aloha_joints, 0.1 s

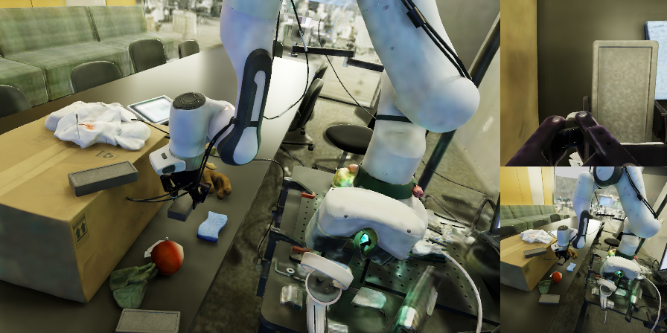R joints 11 38 -8 -133 -42 174 -49, 478 35 115, 6 -15 -99, -100 -8 -5, 54. Camera 190 656 678, 16 -84 -52, -95 -27 15
[0.196, 0.660, -0.147, -2.324, -0.727, 3.036, -0.847, 0.60]

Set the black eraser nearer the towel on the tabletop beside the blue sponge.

[0.255, 0.819, -0.207, -2.208, -0.739, 3.097, -0.806, 0.15]
